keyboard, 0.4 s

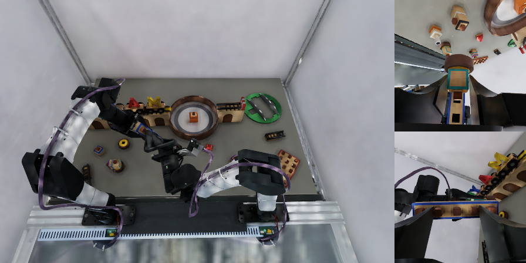R -133 620 379, -22 -15 96, 30 93 22, 78. L -192 683 436, 46 88 10, 41 -31 86, 32. Camera 902, 1 84 54, 100 -2 0

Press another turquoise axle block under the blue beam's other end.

R> f1 x41 L> x14
